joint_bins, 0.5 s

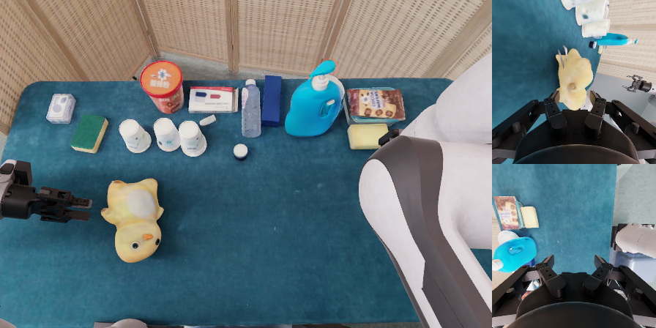R joints 1 -41 0 -153 1 112 44, 330 -242 323, 1 2 -100, -100 -2 -1, 85. L joints 25 23 23 -134 -43 91 22, 304 380 109, 1 -90 -43, 22 -42 88, 64. Camera 144 -11 859, 38 2 -93, 6 -100 1

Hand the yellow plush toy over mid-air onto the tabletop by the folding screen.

128 128 128 128 128 128 128 255 125 129 123 120 122 134 130 192
